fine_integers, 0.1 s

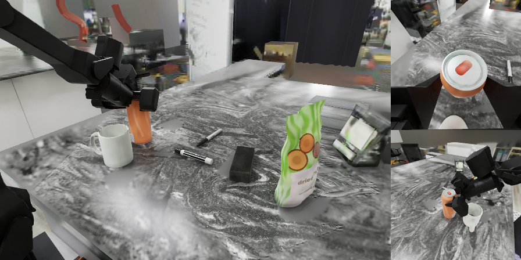R 409 206 120, 70 36 -62, 46 -89 0, 61. Camera 27 -372 373, 66 60 -45, 66 -75 -3
40886,20592,12009,-25884,-6246,-12442,6115

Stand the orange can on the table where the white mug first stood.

40884,20592,12516,-25869,-6221,-12455,2056
